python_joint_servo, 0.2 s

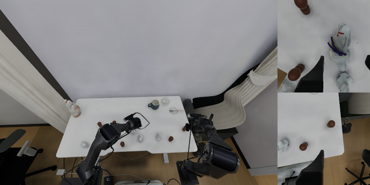R joints -26 83 -40 0 36 -16, 247 -418 228, 22 -12 -97, -15 -98 9, 80. L joints -46 130 -79 30 46 -100, 329 48 112, 27 19 -94, 52 -86 -2, 84. Camera -54 11 1057, 63 -3 -78, -5 -100 1
right.servo_j([-0.452, 1.450, -0.692, -0.008, 0.629, -0.279])
right.gripper.move(0.080)
left.servo_j([-0.809, 2.261, -1.372, 0.520, 0.794, -1.752])
left.gripper.move(0.084)

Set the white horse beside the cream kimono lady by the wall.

right.servo_j([-0.485, 1.448, -0.697, -0.015, 0.603, -0.282])
left.servo_j([-0.809, 2.276, -1.379, 0.536, 0.780, -1.767])
